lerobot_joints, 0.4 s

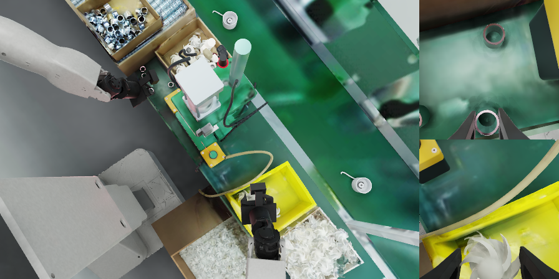R joints -59 -73 90 116 -53 -35 13, 464 -225 135, 27 43 -86, 86 -50 2, 51. L joints 34 75 -86 -119 89 13 -38, 387 290 24, 48 -10 -87, -19 -98 1, 20. Camera 397 -85 1117, 6 9 -99, 82 -58 -1
{"right_j1.pos": -58.5, "right_j2.pos": -72.9, "right_j3.pos": 90.4, "right_j4.pos": 116.1, "right_j5.pos": -53.2, "right_j6.pos": -35.5, "right_j7.pos": 12.9, "right_grip.pos": 56, "left_j1.pos": 34.4, "left_j2.pos": 74.6, "left_j3.pos": -85.7, "left_j4.pos": -118.9, "left_j5.pos": 88.6, "left_j6.pos": 12.9, "left_j7.pos": -38.2, "left_grip.pos": 22}

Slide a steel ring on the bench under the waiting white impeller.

{"right_j1.pos": -54.1, "right_j2.pos": -67.3, "right_j3.pos": 92.0, "right_j4.pos": 126.4, "right_j5.pos": -55.7, "right_j6.pos": -39.8, "right_j7.pos": 0.3, "right_grip.pos": 10, "left_j1.pos": 31.2, "left_j2.pos": 74.8, "left_j3.pos": -82.9, "left_j4.pos": -117.3, "left_j5.pos": 87.1, "left_j6.pos": 12.6, "left_j7.pos": -36.5, "left_grip.pos": 0}
